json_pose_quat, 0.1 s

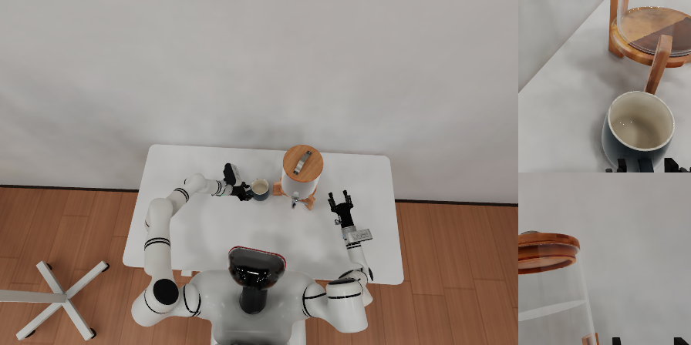R 409 -339 159, 97 21 11, 23 -95 -19, 59. L 458 39 75, 21 -58 -79, -94 -34 0, 46. Camera -20 -36 1354, 41 2 -91, 0 -100 -2
{"right": {"position": [0.409, -0.339, 0.159], "rotation": [0.151, -0.667, -0.005, -0.729], "gripper": 0.059}, "left": {"position": [0.458, 0.039, 0.075], "rotation": [0.187, 0.773, -0.545, 0.266], "gripper": 0.046}}

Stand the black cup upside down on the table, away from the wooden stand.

{"right": {"gripper": 0.044}, "left": {"position": [0.458, 0.037, 0.072], "gripper": 0.000}}
